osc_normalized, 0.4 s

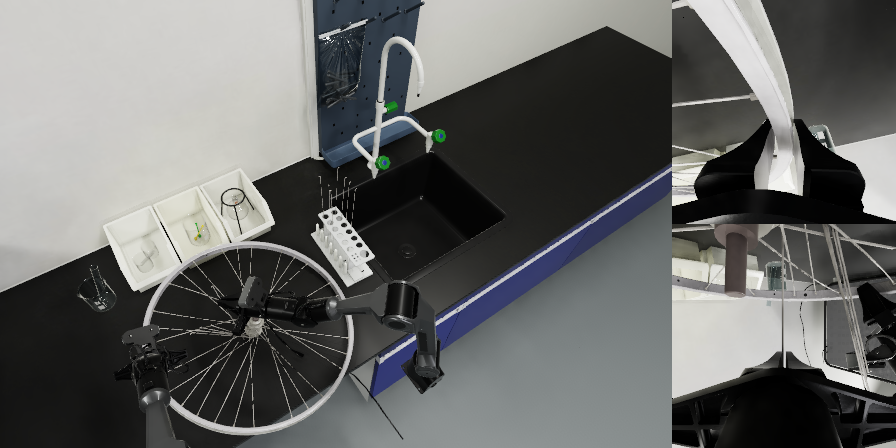R 379 79 210, 71 70 -12, -70 72 5, 3. L 377 304 133, 61 7 -79, 13 97 19, 14. Camera -236 142 1235, 51 -34 -79, -56 -83 0

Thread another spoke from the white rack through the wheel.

[0.002, 0.001, 0.002, 0.000, 0.000, 0.000, 1.00, 0.000, 0.000, 0.000, 0.000, 0.000, 0.000, 0.79]
